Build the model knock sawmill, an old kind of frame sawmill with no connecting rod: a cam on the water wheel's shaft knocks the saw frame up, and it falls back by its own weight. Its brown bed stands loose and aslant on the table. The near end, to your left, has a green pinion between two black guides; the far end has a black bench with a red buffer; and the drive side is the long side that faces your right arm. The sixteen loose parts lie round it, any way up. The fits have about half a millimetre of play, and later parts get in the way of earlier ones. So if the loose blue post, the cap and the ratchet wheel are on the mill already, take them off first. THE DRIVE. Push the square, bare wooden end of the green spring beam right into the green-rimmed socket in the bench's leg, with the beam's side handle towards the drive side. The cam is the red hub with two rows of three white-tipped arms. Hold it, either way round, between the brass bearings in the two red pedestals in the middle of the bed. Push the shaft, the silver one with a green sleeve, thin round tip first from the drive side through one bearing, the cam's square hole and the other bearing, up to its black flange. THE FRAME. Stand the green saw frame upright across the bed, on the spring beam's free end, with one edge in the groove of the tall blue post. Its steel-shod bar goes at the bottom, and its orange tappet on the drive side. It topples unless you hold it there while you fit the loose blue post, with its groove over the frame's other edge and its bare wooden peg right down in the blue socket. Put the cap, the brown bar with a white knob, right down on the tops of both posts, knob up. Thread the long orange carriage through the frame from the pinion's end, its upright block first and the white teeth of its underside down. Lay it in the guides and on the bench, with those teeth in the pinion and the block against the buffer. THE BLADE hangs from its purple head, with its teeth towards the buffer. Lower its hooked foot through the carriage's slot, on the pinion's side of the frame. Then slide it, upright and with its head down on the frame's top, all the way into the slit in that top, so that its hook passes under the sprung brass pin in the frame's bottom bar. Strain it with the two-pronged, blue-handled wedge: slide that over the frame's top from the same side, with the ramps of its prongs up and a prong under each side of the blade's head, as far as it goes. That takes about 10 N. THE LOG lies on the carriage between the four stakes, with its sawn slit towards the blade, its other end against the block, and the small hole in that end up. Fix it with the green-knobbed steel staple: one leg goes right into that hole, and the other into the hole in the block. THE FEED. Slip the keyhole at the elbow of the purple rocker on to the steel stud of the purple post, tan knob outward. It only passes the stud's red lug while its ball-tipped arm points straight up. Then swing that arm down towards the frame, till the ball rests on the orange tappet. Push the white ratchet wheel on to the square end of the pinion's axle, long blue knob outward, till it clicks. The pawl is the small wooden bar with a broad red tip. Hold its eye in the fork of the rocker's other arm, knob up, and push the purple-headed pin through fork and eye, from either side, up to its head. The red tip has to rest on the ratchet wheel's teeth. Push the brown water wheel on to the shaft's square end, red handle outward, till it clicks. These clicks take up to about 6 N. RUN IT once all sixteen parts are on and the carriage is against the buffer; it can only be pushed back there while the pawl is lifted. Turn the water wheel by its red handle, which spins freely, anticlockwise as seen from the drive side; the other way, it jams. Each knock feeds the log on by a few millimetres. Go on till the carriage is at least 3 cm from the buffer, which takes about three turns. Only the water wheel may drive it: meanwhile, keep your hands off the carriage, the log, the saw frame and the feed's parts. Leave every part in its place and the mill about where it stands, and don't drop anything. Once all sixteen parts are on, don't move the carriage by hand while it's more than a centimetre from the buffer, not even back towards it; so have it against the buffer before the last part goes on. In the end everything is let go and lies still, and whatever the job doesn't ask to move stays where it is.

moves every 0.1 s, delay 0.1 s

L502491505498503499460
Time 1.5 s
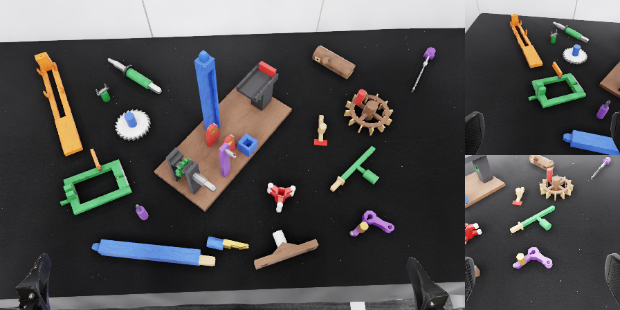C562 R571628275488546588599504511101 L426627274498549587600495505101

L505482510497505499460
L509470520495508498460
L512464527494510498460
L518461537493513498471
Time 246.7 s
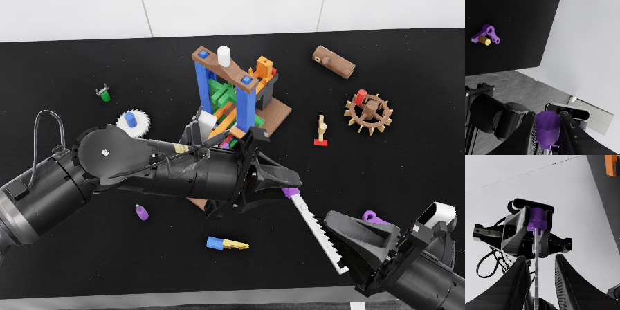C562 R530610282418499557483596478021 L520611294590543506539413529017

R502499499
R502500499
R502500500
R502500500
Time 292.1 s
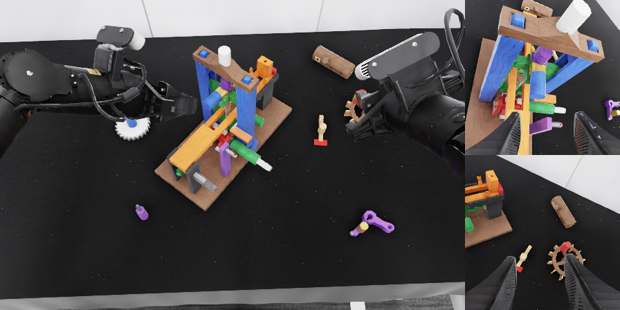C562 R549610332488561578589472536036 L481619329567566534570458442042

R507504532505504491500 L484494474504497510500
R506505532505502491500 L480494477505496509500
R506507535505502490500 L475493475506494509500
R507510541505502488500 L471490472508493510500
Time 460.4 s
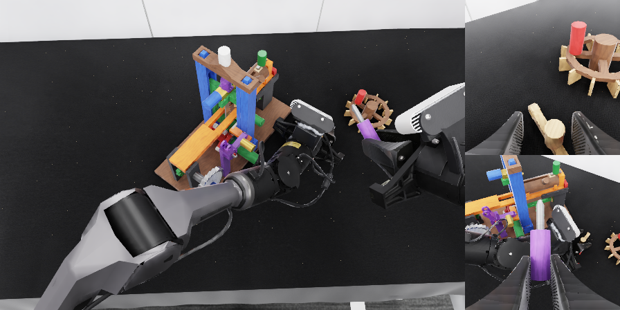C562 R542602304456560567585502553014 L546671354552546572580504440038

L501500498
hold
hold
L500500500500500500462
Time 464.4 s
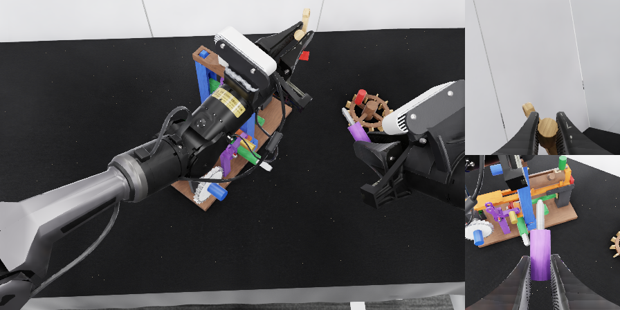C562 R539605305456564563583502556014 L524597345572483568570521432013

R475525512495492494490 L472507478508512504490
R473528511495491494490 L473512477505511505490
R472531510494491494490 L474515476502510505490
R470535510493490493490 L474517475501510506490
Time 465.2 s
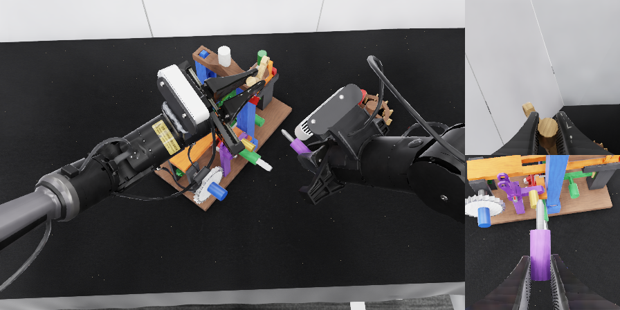C562 R524623310458578545572498570014 L508608331585492551551532420013

R481523502496494496490 L482511481497505503490
R484520501497495497490 L482512480496505503490
R485519500497495497490 L479514478495505504490
R484522501497494497490 L474518474494505505490
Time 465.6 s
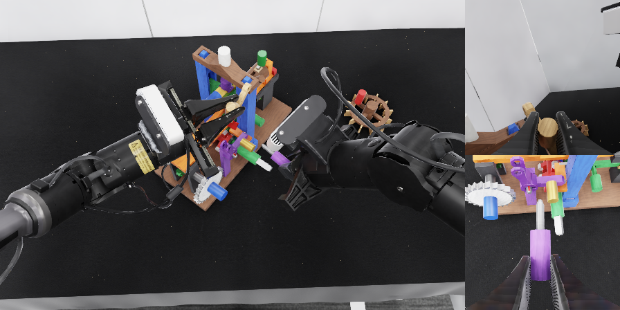C562 R518631310459583539567498574014 L501614325588500547545531416013

R488517501498495498490 L482512481495504503490
R490514500498496498490 L484515480494504503490
R491514499498497498490 L483518480493504503490
R491514499498497498490 L482521478493504503490
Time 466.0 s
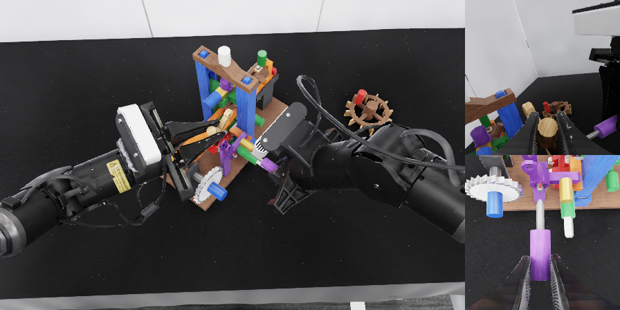C562 R515635309460585535563498577014 L494620318590509543540527412013

R493510500 L488514483495503502490
R496507501 L494513489496502501490
R497505501 L497513494496502500490
R498504501 L497514495497501500490
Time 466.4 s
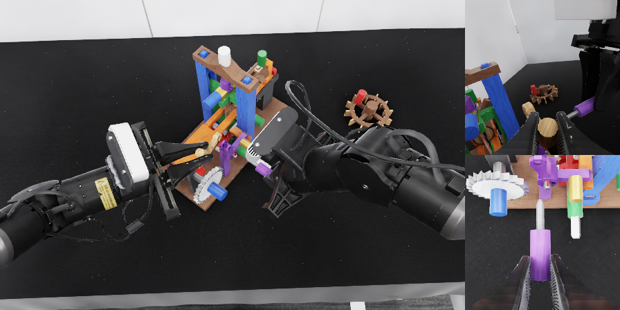C562 R514637309460585534562498578014 L491626314590514541537523410013

R498504501 L498515496497501500490
R498504501 L499513497
R499504500 L501510500
R499503499 L502507503
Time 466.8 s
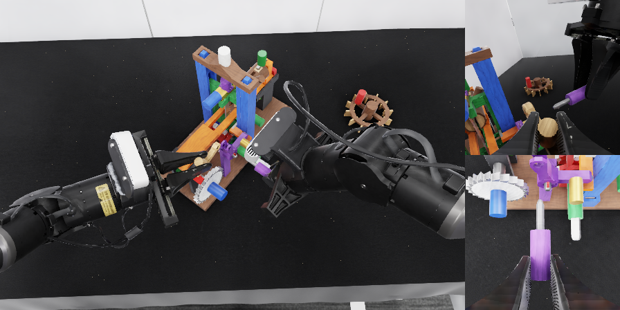C562 R514637309460585534562498578014 L491630313590516540536522409013

R500502499 L503506504
L503506505
L503506505
L503503503
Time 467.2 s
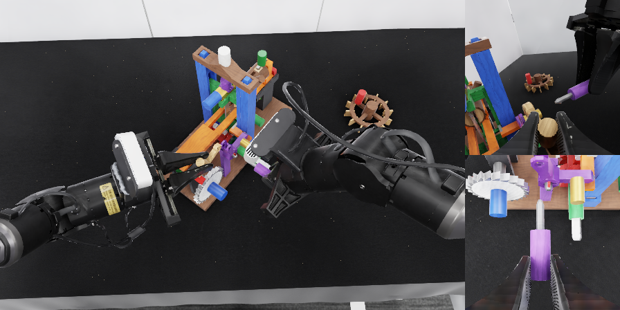C562 R514638309460585533562498579014 L491633314590517540536521409013

L502500501
L502498500
L502498499
L502498499
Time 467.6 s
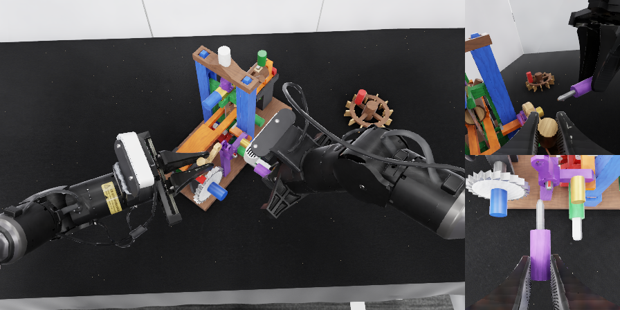C562 R514638309460586533562498579014 L491633315590517540536522409013

L502498500
L502499500
hold
hold
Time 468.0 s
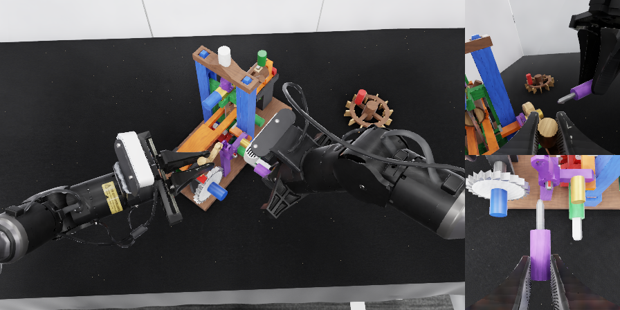C562 R514638309460586533562498579014 L492633315590515540537521409013

hold
hold
L501502501
L503504502
L504505503
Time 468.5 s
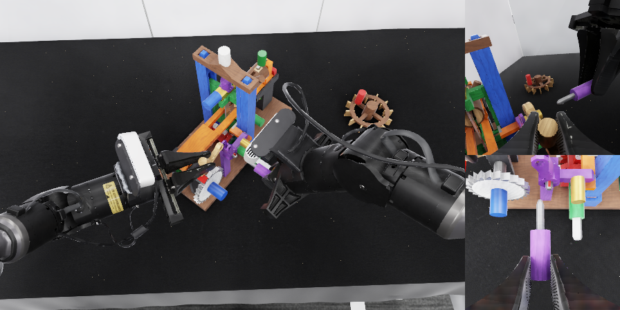C562 R514638309460586533562498579014 L492634315591515540536520409013

L504505504502500500490
L503505504
L503505505
L503504504
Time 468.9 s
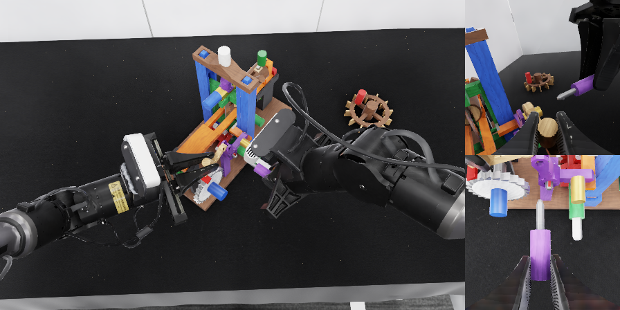C562 R514638309460586533562498579014 L493636316590515540537522410013

L504505504
L504505503
L503503503
L502500502
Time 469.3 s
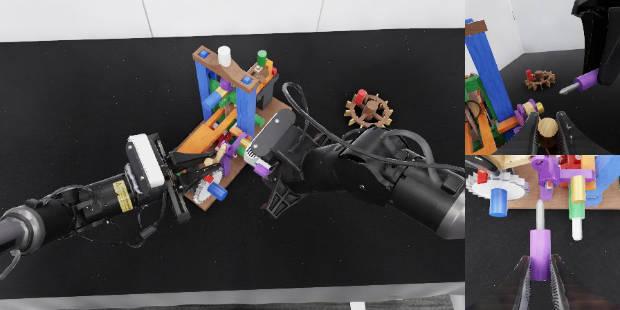C562 R514638309460586533562498579014 L494638317590515540537521409013

L502498501
L501498500
L501498500
L501497500
L501498500
L501498500
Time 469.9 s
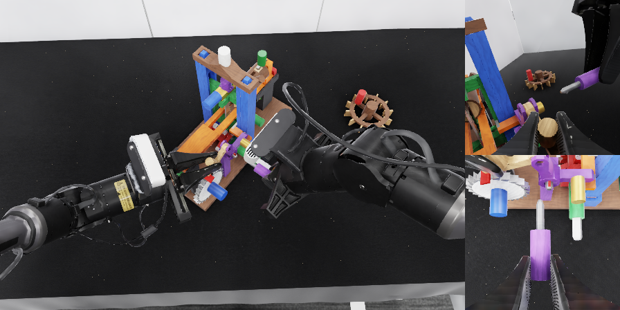C562 R514638309460586533562498579014 L494638317590515540537522410013

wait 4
R498500502
R495500504
R495499504
R493497506
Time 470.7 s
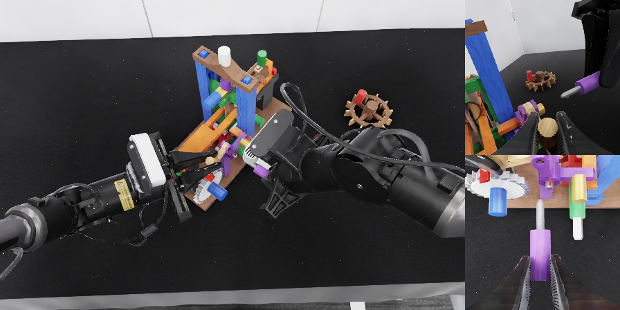C562 R513639310461586532562498579014 L494638317590515540537522410013

R492496507500500500490
R493496506
R494496505
R494497505
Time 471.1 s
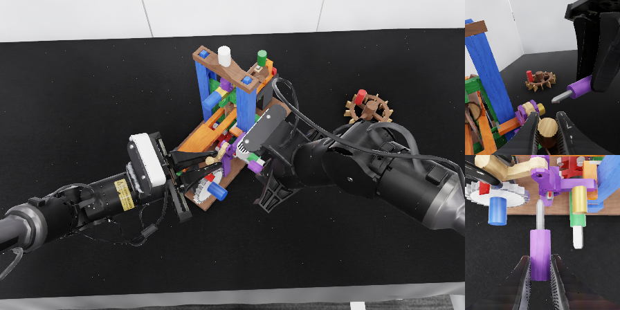C562 R511639311461586533561498579014 L494638317590515540537522410013

R495497504
R495497504
R495497504
R495497504
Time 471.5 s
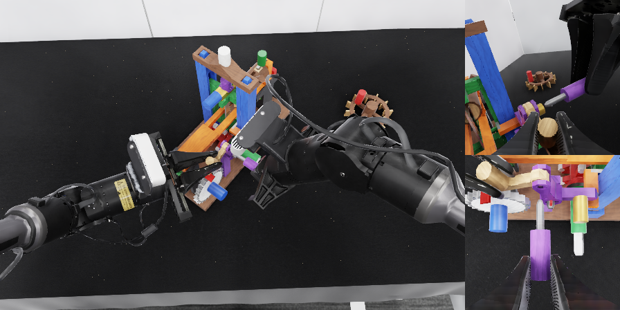C562 R509638312460586532561498579014 L494638317590515540537522410013

R496498504499501500490
R496498503
R497497504
R497497504
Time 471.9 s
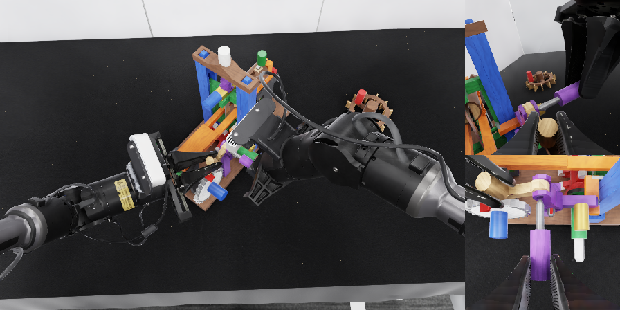C562 R508639314461586532561499579014 L494638317590515540537522410013

R495497505
R493497507
R493496507
R491495509
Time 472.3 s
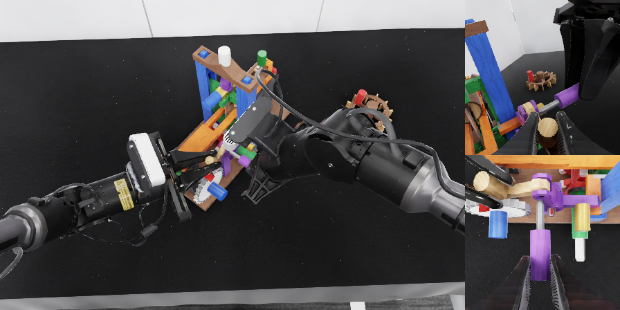C562 R507639314462588530561499579014 L494638318590515541537522410013

R489494510
R489493510503501502490
R487492512504501503490
R484491514504501504490
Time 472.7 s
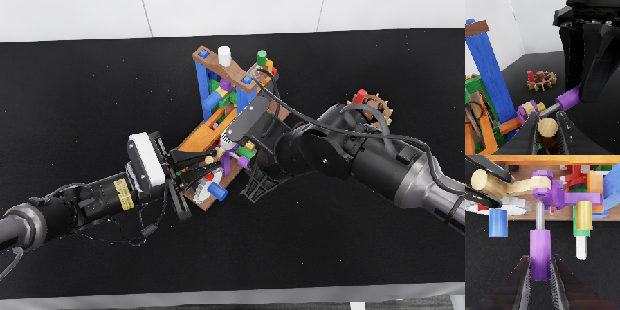C562 R507640314464589528562500579014 L494638318590515541537522410013

R484491515505500504490
R483489516506500506490
R500500500500500500490
hold
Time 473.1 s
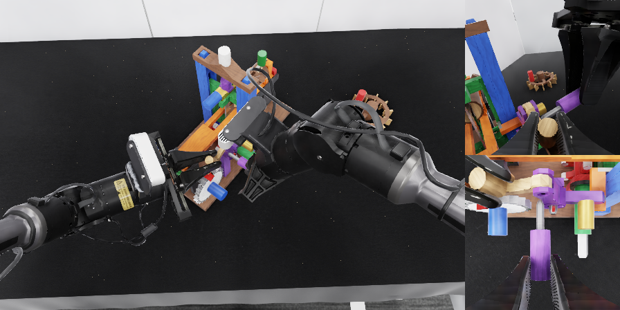C562 R506641314465590527561500579014 L494638317590515540537522410013

R503498500
R503498500
R503498500
R503495501501501501490
R503492502502501502490
R502492502502501502490
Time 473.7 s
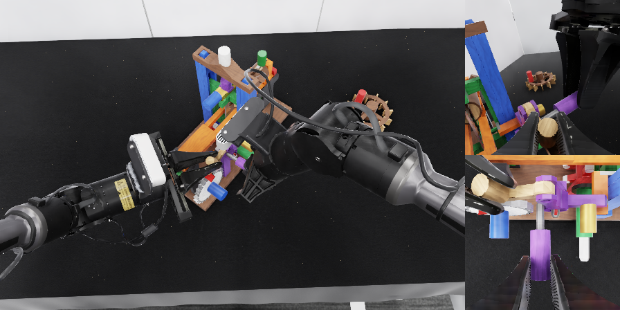C562 R506640314465590527561500579014 L494638317590515540537522410013

R502490504503501503490
R502489506504501503490
R501489506505501503490
R499488508505502504490
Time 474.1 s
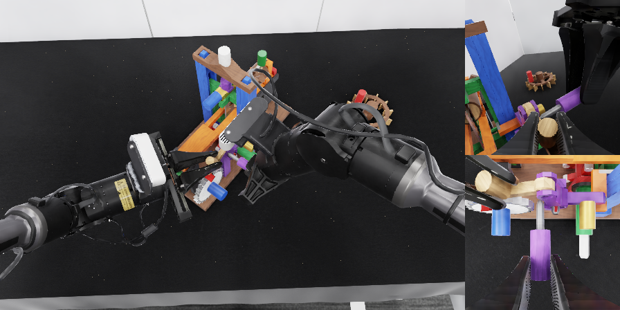C562 R507639313464589528561500579014 L494638317590515540537522410013

R497488511505502504490
R494491511504501503490
R491492513504501503490
R491492513504501503490
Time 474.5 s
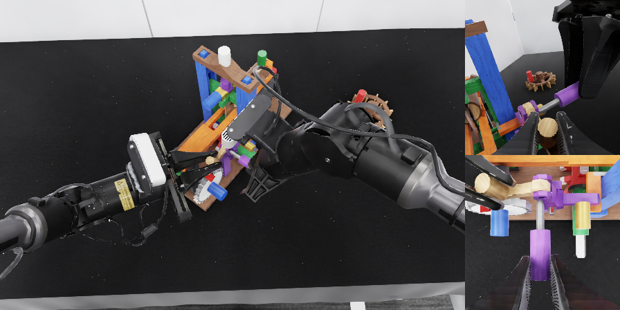C562 R507638314464589528562500579014 L494638318590515540537522410013

R489491514504501503490
R488491515505501503490
R487492516505501504490
R486490517506501505490
